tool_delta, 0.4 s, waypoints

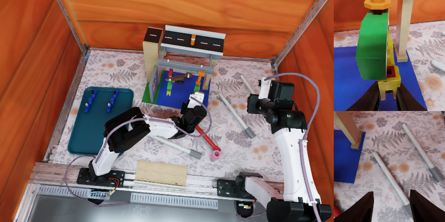R 360 687 416, 5 72 69, 100 1 -8, 41. L 150 824 501, 27 30 92, 96 1 -29, 19. Camera 940, 1 88 47, 100 -2 0

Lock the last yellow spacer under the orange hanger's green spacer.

R500500500500500500501 L512492503489501502481
